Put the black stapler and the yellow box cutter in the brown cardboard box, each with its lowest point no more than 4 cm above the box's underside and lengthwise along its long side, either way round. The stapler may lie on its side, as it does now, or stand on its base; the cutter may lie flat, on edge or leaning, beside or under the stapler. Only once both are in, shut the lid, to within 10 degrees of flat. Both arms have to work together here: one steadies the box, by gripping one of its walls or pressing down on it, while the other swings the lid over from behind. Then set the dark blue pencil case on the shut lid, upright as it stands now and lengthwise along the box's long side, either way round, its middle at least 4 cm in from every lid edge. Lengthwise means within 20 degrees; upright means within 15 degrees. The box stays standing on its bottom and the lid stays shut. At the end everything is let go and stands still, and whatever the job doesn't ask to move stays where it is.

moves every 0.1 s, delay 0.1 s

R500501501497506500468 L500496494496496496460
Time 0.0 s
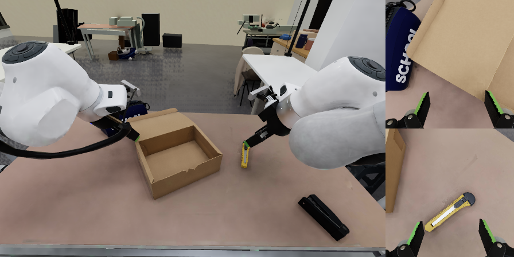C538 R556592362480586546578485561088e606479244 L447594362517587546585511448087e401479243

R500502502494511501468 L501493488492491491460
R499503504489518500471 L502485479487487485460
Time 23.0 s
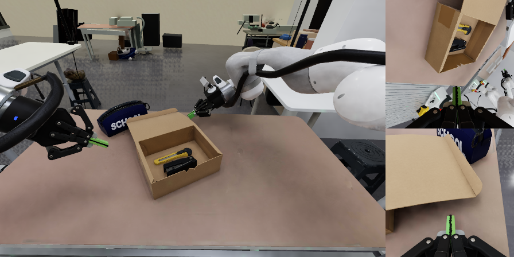C538 R498606412419555480477501597000e591530319 L451568323576562519538434565000e380496198

L543527498
L551532499
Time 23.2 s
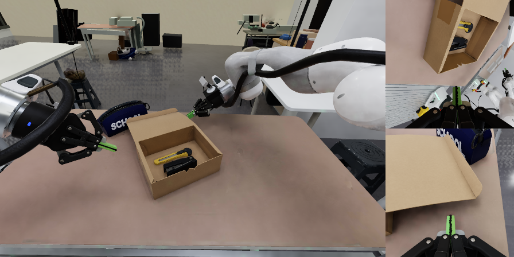C538 R498606413419555481477500597000e591530319 L458572322576562519538434565000e380493203

L546535499
L535532501
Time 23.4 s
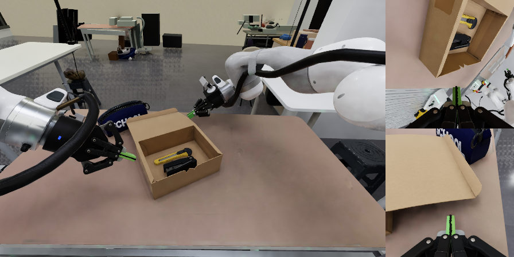C538 R498606413419555481477500597000e591530319 L468580321576562518538434565000e379488213

L518527502
L508526501
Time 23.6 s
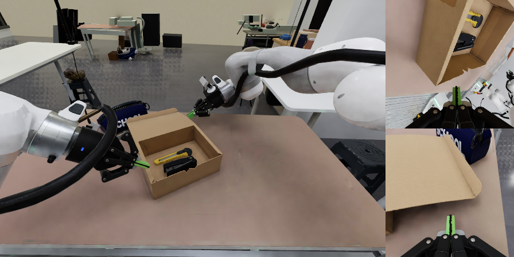C538 R498606413419555481477500597000e591530319 L474586322576562519538434565000e382484223

L501514501
L501503501
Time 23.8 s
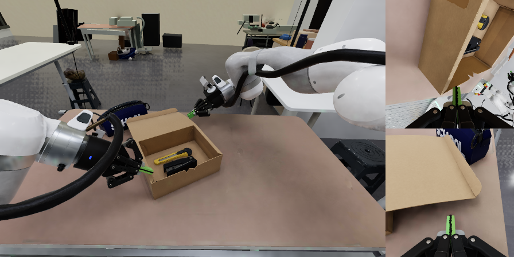C538 R498606413419555481477500597000e591530319 L475591322576563519538434565000e385482228

L501497500
hold
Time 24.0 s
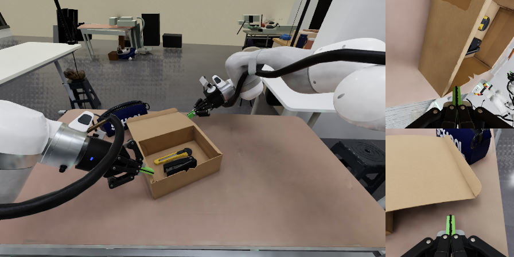C538 R498606413419555481477501597000e591530319 L476592322576562519538434565000e386482229

hold
hold
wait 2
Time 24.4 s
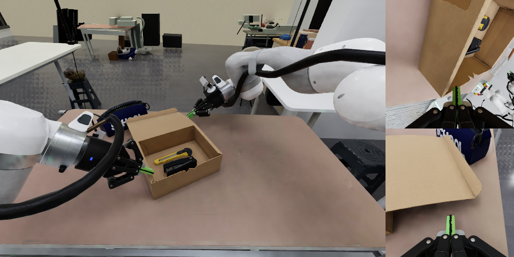C538 R498606413419555481477501597000e591530319 L475592322576562519538434565000e386482229

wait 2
R489506500500499500500 L500504500
R479512501500498501500 L501508500
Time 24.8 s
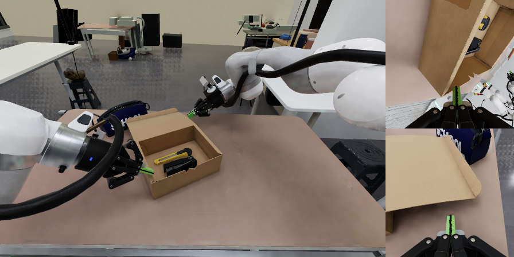C538 R497606413418554480477501597000e591531319 L475592322576562519538434565000e386482229

R473513500 L501512500
R476509499 L501511501
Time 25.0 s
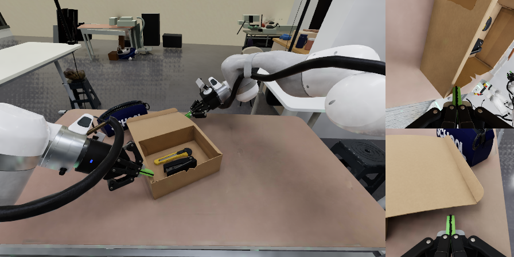C538 R492609412418554479475501597000e589534320 L476593321576562519537434565000e386482230

R485491500 L501507502
R490481502 L499507500
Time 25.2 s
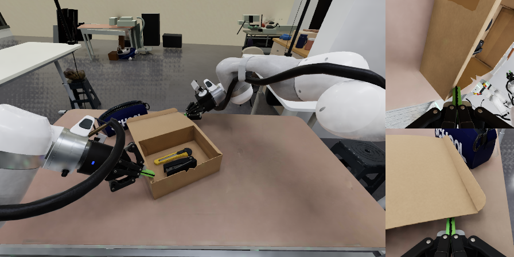C538 R488610412418554479475500597000e587537321 L476594322577561520537433565000e387481231

R496471502 L499507500
R499466500 L498507499
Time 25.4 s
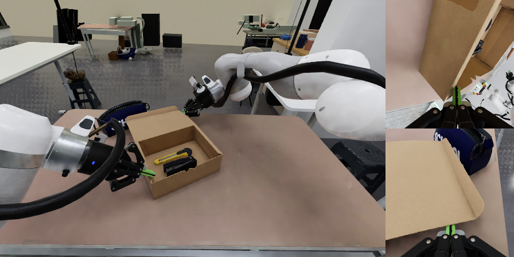C538 R486604413418554479476500597000e586535320 L476594322577561520537433565000e388481231

R503459494500499499500 L498506499
R506456489 L498506499
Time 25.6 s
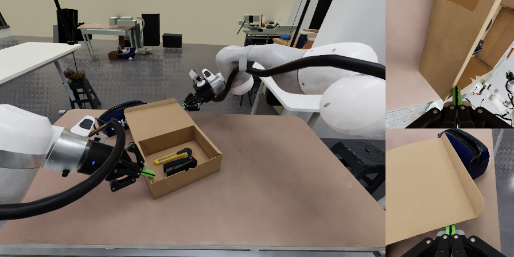C538 R486597413418554479475500597000e586532319 L476594322577561520537433565000e388481231

R510458481501498497500 L498506499
R513462476501497496500 L498506499
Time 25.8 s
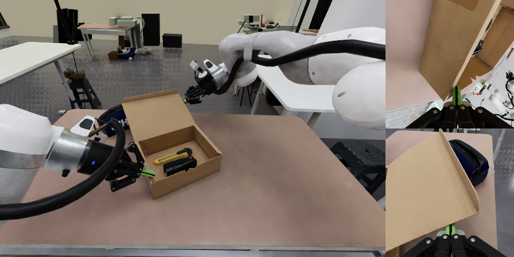C538 R488588410419555478474500597000e588526316 L476594322577561520537433565000e388481231

R515466471501496495500 L498506499
R518468469501496495500 L498506499
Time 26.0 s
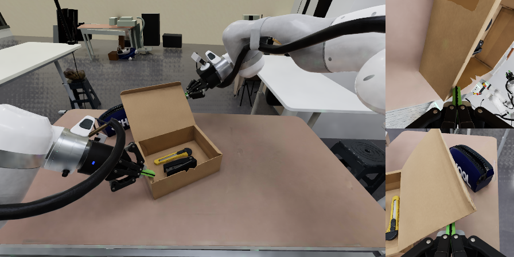C538 R490579405422558477471500596000e590518312 L476594322577561520537433565000e388481231

R520474465501496495500 L498506499
R521478463501496495500 L498506499
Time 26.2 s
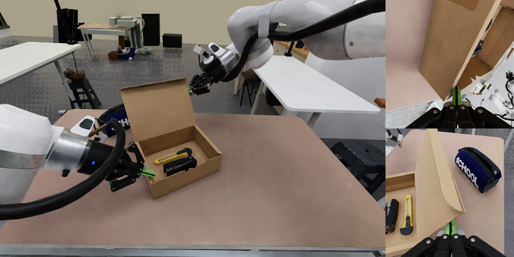C538 R494573399425561475468500595000e592510307 L476594322577561520537433565000e388481231

R522486460502495496500 L498506499
R522491459502495496500 L498506499
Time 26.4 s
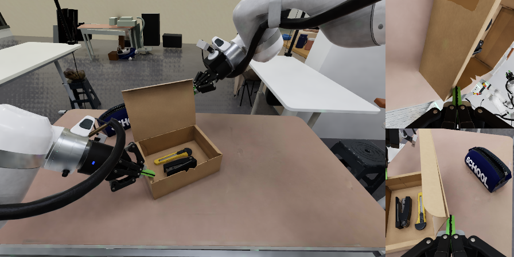C538 R499568391428564473465501594000e594502301 L476594322577561520537433565000e388481231

R521499457502496495500 L498506499
R519503456503496495500 L498506499
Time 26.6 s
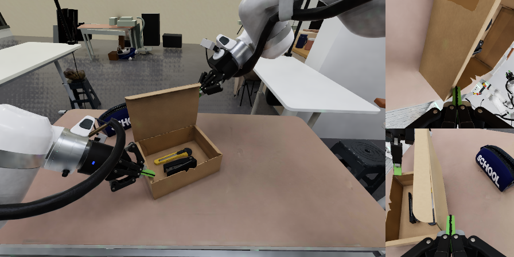C538 R503567382431566471462501592000e596496294 L476594322577561520537433565000e388481231

R516514457503495494500 L498506499
R515521461503495494500 L498506499
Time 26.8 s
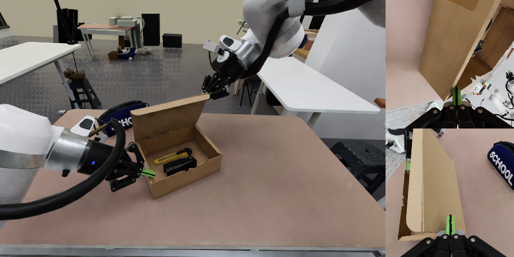C538 R507568373435570470458501591000e596491287 L476594322577561520537433565000e388481231

R512530469504496494500 L490497495
R511533475504496495500 L482487491
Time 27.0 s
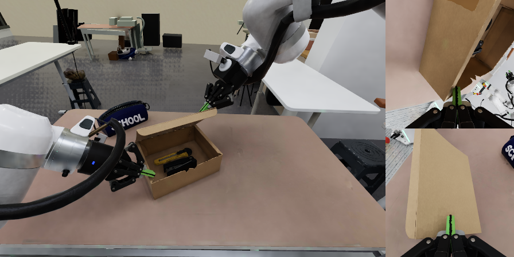C538 R510573365440573468454501589000e597488281 L476594322577561519537433565000e387482230

R508532482503497496500 L469471499502506505500
R507528489502498496500 L463462511505512507500
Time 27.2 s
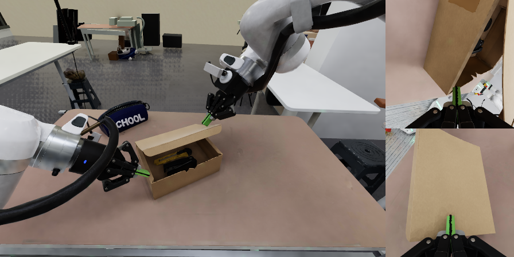C538 R512580360444576468452501588000e596486279 L472590320576562519539433563000e383484224

R505522495502500498500 L464468535506520513540
R502518496 L469476550507525515540
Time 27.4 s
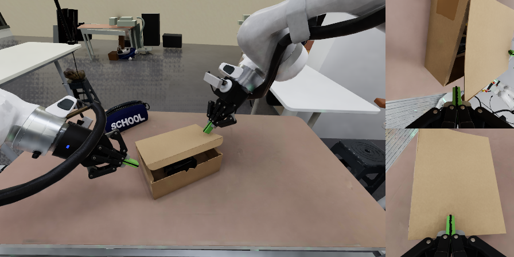C538 R513585358446578469451501587000e596486278 L464582324574566514550433555001e381486218

R501515498 L477482559506525516540
R501514498 L478482558507525515540
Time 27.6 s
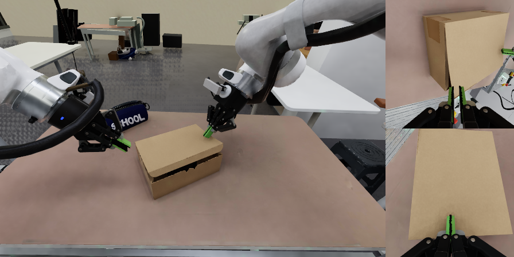C538 R514589357446579469451501587000e596487279 L458578335567574505566437540017e386483225

R500507500 L475478553508525515540
R499502500 L474478554508525515540
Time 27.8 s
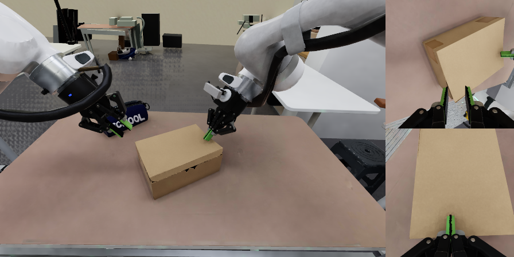C538 R514591357446578469451501587000e596487279 L453573346559581498579443522036e392480238

R503488502 L476481556508525515540
R507473504 L477480556508525515536
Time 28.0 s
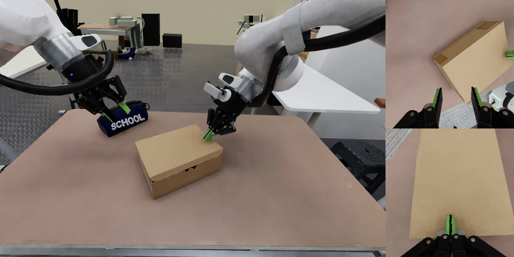C538 R514591357446578469451500587000e596487279 L448569358549587494587451503055e396480248

R526462518500500499540 L475479555508525515527
R541465529500500499540 L475479555508525515517
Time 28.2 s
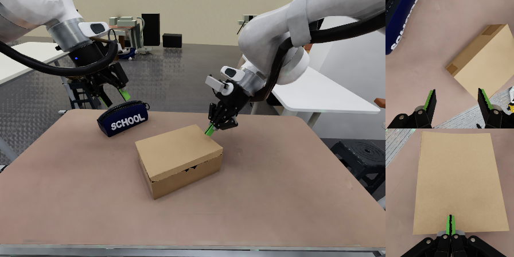C538 R516584359446579470451500587001e597486278 L443564369538592492591462483075e401481258

R549475538499500500540 L475486557508525516507
R546480537499499501540 L474491558508525516500
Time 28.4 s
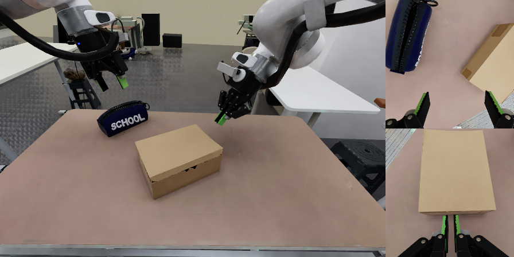C538 R526577366447579470452500587017e599486278 L437560381525596492589474463088e406484268

R533485528500499500540 L476510554507524515500
R524488520500499500540 L477525551507522514500
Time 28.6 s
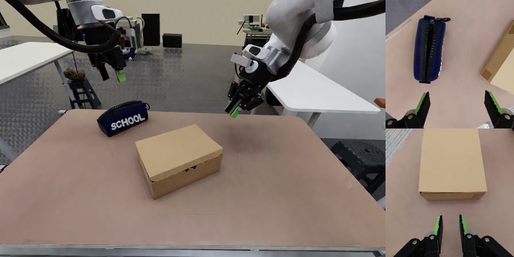C538 R537572376446579470451500587040e601488283 L431560395510599495581490442087e411489280

R509495508500500500540 L485545535505515509500
R502498502500500501538 L492553521503508505500
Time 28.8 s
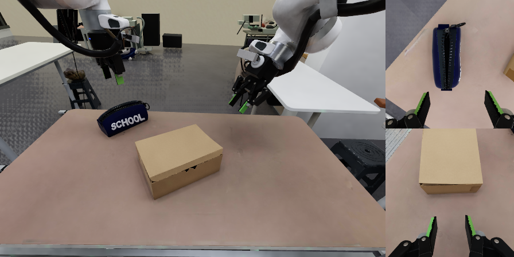C538 R539571377447579469451500587053e602489284 L428567402503600498575497434087e413492285

R499501499500500501529 L496544506501504502500
R499499500501500500520 L499530503
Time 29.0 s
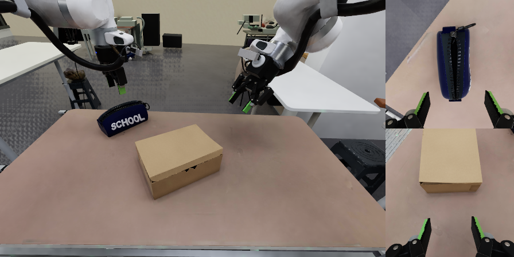C538 R540571378447579469451501587072e602489285 L426578405500600499572499430087e414494288

R500499500501500500511 L501512500
L499504501
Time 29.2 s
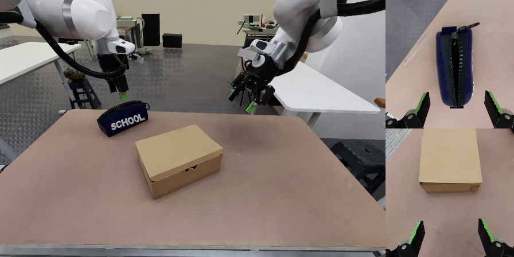C538 R539571378447579469451500587086e602489284 L426582405500600499571500430087e414495288

hold
hold
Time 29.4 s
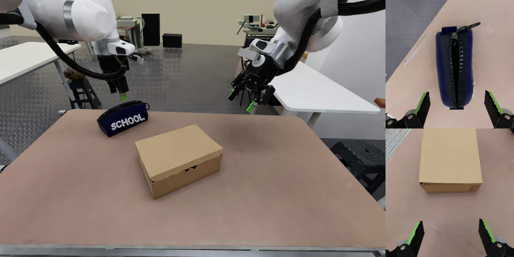C538 R540571377447579469451500587087e602489284 L426583405500600500571500430087e414495288

hold
hold
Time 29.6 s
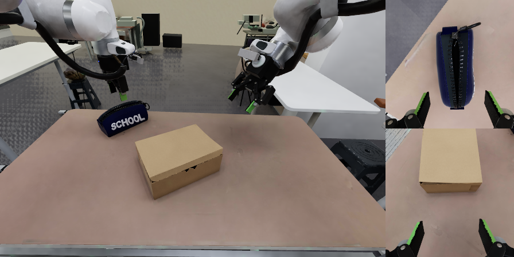C538 R540571377447579470451500587087e602489284 L426583405500600500571500430087e414495289

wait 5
L500511501
L500522501
L500532501
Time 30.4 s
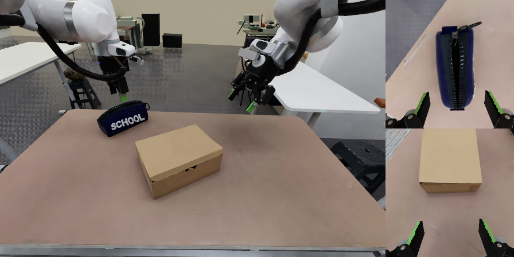C538 R540571377447579470451500587087e602489284 L426585405499600499571500430087e415495289

L500533501
L500526500
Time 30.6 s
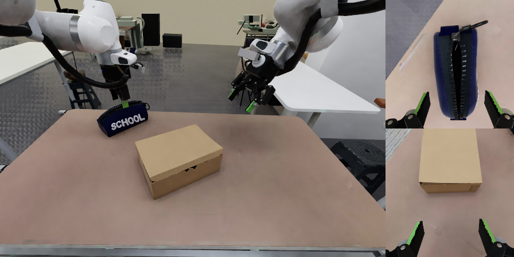C538 R540571377447579470451500587087e602489284 L426593405499600499571500430087e415497291

L500520500
L501514500
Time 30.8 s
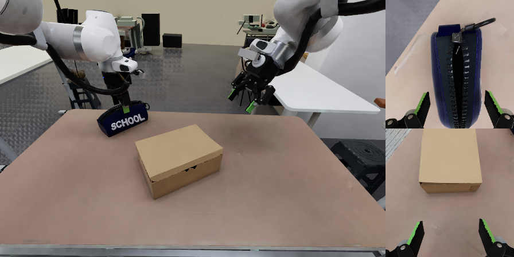C538 R540571377447579470451500587087e602489284 L426598405499600499571500430087e416498292

L501513500
L501506500501500499460
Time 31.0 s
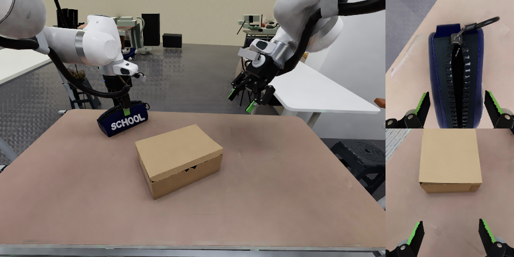C538 R540571377447579470451500587087e602489284 L426601405499600499571500430087e416498293

L501499500501500499460
L500496500500500499460
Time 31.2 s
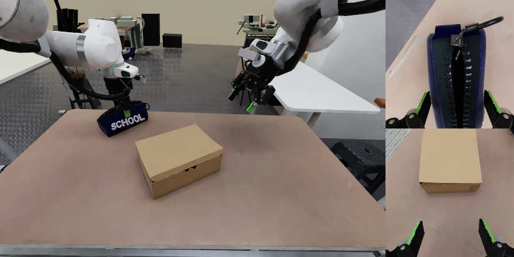C538 R540571377447579470451500587087e602489284 L426602406499600500571500430080e416499293

L500498499500500500460
L500500500500500500460
